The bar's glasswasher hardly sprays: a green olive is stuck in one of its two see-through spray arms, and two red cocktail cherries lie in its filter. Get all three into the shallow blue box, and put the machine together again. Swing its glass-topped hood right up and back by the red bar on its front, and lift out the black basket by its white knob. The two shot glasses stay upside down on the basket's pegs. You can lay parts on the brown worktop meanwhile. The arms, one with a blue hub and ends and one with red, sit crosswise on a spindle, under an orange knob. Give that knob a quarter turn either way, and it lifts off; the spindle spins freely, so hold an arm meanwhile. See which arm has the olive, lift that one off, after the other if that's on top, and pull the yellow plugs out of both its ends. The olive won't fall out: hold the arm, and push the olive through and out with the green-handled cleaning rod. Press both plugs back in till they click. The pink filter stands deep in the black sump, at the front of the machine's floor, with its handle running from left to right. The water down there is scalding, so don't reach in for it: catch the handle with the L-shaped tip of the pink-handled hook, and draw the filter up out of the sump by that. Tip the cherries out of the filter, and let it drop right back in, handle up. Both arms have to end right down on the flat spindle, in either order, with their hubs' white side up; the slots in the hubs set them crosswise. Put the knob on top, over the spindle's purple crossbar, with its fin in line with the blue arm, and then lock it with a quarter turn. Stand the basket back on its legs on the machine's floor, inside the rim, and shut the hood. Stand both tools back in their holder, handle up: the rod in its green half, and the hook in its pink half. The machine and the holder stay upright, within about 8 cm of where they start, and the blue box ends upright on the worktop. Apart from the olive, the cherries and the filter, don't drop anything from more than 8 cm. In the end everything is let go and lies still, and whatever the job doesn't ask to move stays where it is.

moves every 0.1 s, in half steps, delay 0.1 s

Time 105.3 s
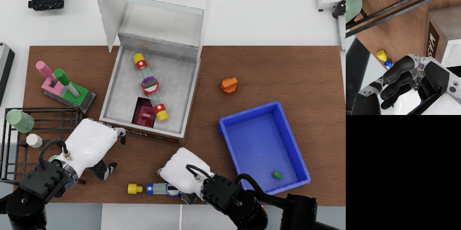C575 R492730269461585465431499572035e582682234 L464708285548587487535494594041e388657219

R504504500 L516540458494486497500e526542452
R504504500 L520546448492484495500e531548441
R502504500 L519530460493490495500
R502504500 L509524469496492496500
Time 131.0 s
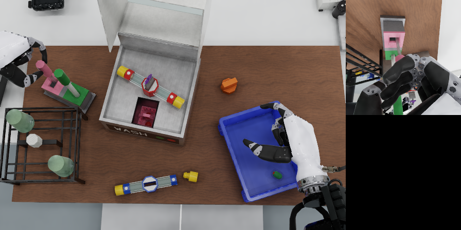C575 R535698299415524548546486588072e588682194 L421701333565575488532486594017e391643245

L498442502
L498434504
L496428502
L496424500
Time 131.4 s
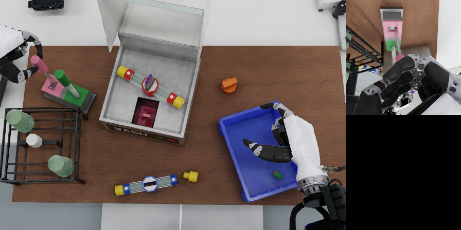C575 R535698299415524548546486588072e588682194 L421691332565575487533487594017e387638243

L495422486504498500490
L494420472
L497434446502496500490
L506444429500494498490
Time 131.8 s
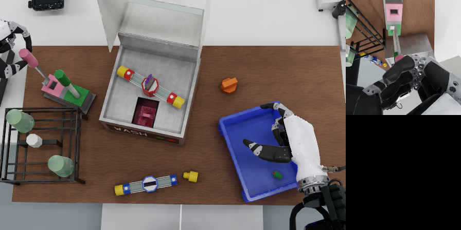C575 R535698299415524548546486588072e588682194 L422675328566574489532485594017e383630237

L520470428498494498490
L531486439500494500490
L535494447498494500490
L547496464498494498490
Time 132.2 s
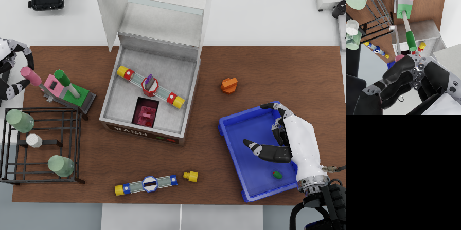C575 R535698299415524548546486588072e588682194 L428669315568573492528485595017e378622225

L560496477
L568494480502496496490
L572494492502496496490
L574498497500498496490
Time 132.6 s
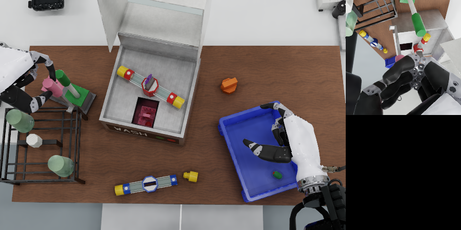C575 R535698299415524548546486588072e588682194 L440669310569572494523485596017e378621223

L581494503501498494490
L556494501501498494490
L557496507501498494490
L564500516500496496490
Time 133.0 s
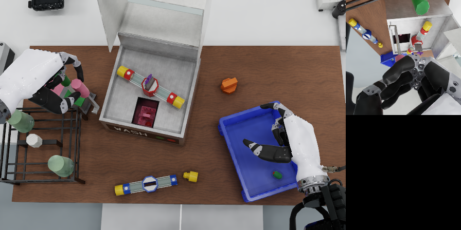C575 R535698299415524548546486588072e588682194 L452669310570571496520485597017e380626229

L582498517501498494490
L555494509e519536534
L547498506
L543512510500498496490
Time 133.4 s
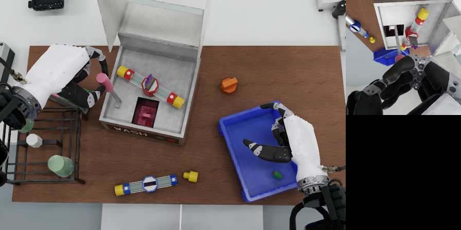C575 R535698299415524548546486588072e588682194 L463669313572570498518484597017e383633237

L547510510
L537504507
L527506506
L519510506
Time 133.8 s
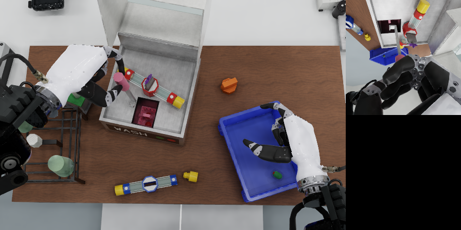C575 R535698299415524548546486588072e588682194 L470672314572569498517484597017e387638242

L514512505
L510510503e505494512
L508508503e503490510
L505496508
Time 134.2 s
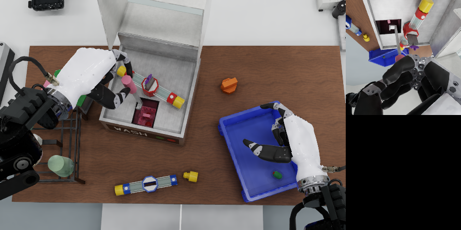C575 R535698299415524548546486588072e588682194 L473676315573569498518485597017e389639244

L503502506
L502506504
L502508502
L502506502
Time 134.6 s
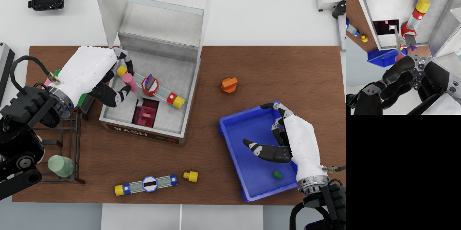C575 R535698299415524548546486588072e588682194 L473676315573569499517484597017e389639245

hold
hold
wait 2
L504502502
L506506501498500498490
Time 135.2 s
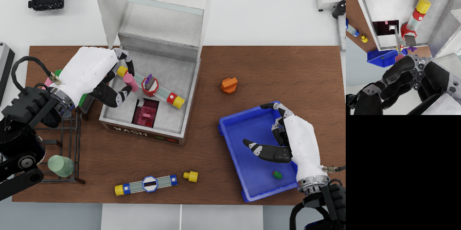C575 R535698299415524548546486588072e588682194 L473677316573568499517484597017e389640245

L506510499
L506510499498502498490
L506508499
L504508500498500498490
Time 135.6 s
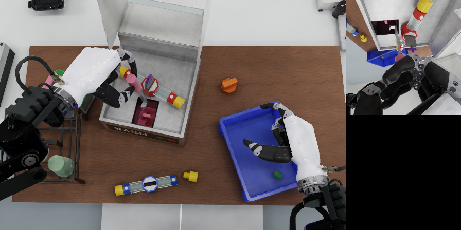C575 R535698299415524548546486588072e588682194 L475678316574568497518485597017e390641245

L504510500
L504512500e501494506
L504512500e501492506
L501500506
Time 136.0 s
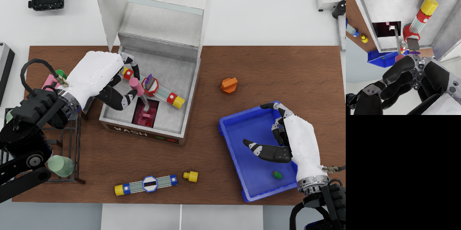C575 R535698299415524548546486588072e588682194 L476681315574567496518486597017e390641246

L498504504
L500506502
L502510500
L502510500
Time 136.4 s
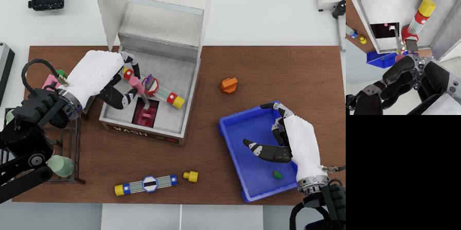C575 R535698299415524548546486588072e588682194 L476682316574567497518485597017e391641246

L502510500
L502510500
L502512498
L500512498
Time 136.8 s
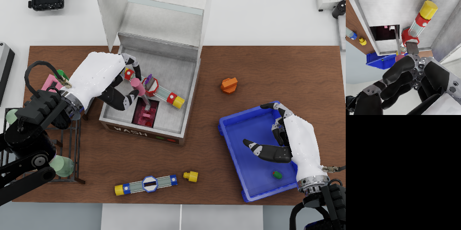C575 R535698299415524548546486588072e588682194 L476684316574567497518485597017e391642246

L500510500e500494504
L500510500e500494504
L500502504
L498506502
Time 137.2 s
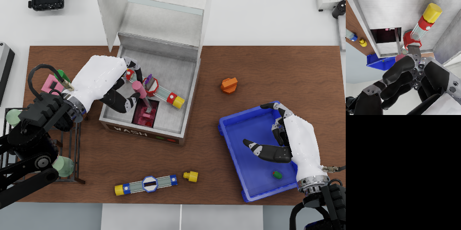C575 R535698299415524548546486588072e588682194 L476687316574567496518486597017e391642247

L500508498
L502512498
L502510498
L499506494
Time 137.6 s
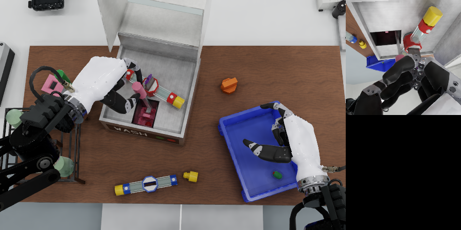C575 R535698299415524548546486588072e588682194 L476688316574567497518485597017e391643247

L499506492
L497506490
L495504490
L495502492
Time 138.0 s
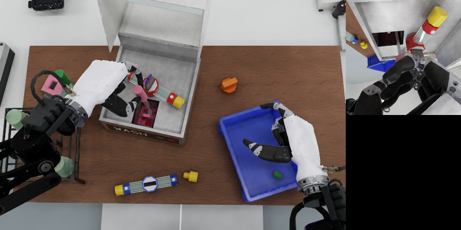C575 R535698299415524548546486588072e588682194 L476689314574567496518485597017e391643246

L495502492
L495502490
L495502490
L496500496e496488500
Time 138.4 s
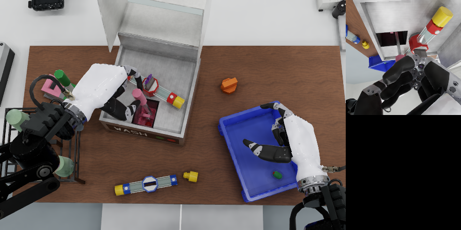C575 R535698299415524548546486588072e588682194 L476690312574567496518485597017e390643245

Le498488502
L498492504
L498496502
hold
